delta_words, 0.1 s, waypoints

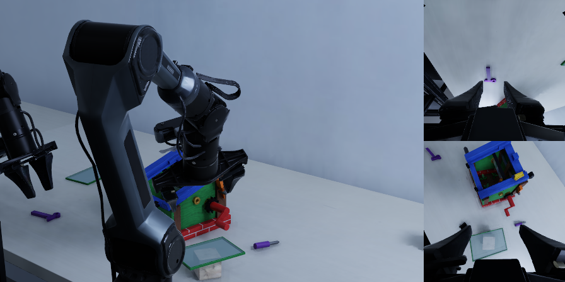R -21 447 1086, -3 85 53, 92 -19 35, 99. L -361 521 1302, 35 92 -17, 50 -3 86, 45. Camera 577, 0 31 95, 100 0 0

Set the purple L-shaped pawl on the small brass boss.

R right 0 tipaway 0 open 1 L left 20 down 6 near 4 ccw 2 tipleft 3 open 1
